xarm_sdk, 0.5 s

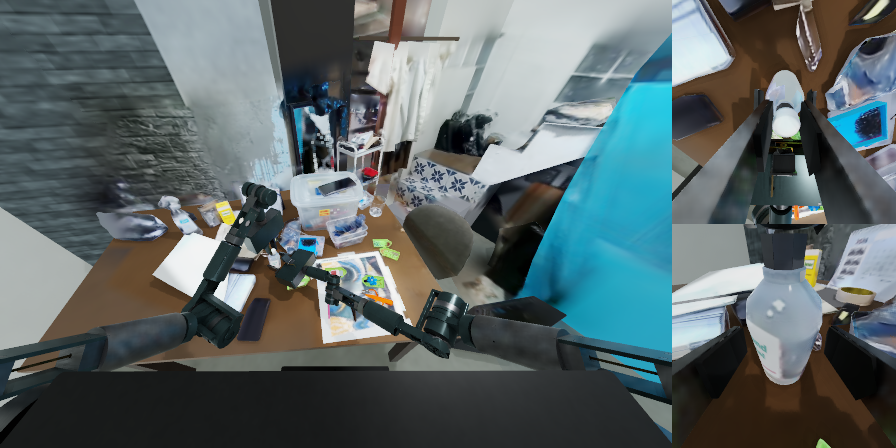R 564 249 48, 44 86 -26, 89 -46 -2, 66. L 568 254 122, 0 1 -100, 89 -45 0, 21. Base. Camera 108 2 721, 71 0 -70, 0 -100 0
right.set_servo_cartesian([564.2, 248.5, 48.4, -176.2, -75.0, 59.0])
right.set_gripper_position(700)
left.set_servo_cartesian([568.0, 253.9, 121.6, -179.8, -0.8, 63.4])
left.set_gripper_position(219)
base.move(0.0, 0.0, 0.0)

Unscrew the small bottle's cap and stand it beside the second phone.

right.set_servo_cartesian([551.2, 218.9, 64.3, -175.1, -75.2, 57.4])
right.set_gripper_position(704)
left.set_servo_cartesian([564.1, 253.3, 125.9, -179.5, -0.5, 64.1])
left.set_gripper_position(95)
base.move(0.0, 0.0, 0.1)
